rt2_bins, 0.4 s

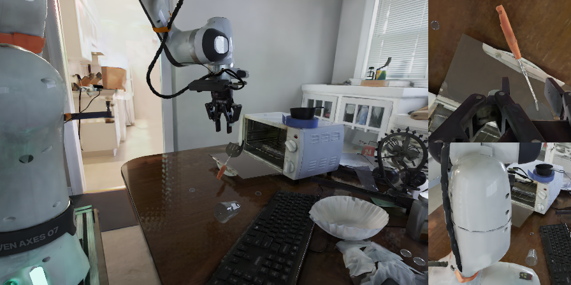R 515 224 185, 9 1 -100, -37 93 -2, 45. Camera 90 -432 354, 49 83 -27, 86 -50 1

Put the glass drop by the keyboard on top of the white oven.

0 97 118 110 125 137 128 127
